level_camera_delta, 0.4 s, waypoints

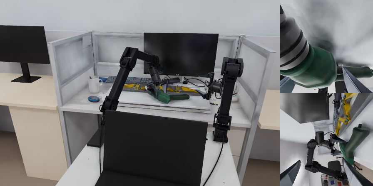R 371 449 1220, -73 2 68, -9 99 -12, 88. L 145 553 1284, 30 87 -39, 76 3 64, 87. Camera 593, 0 39 92, 100 -1 0

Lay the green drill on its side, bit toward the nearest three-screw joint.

R500500500500500500499 L474450528503500506501
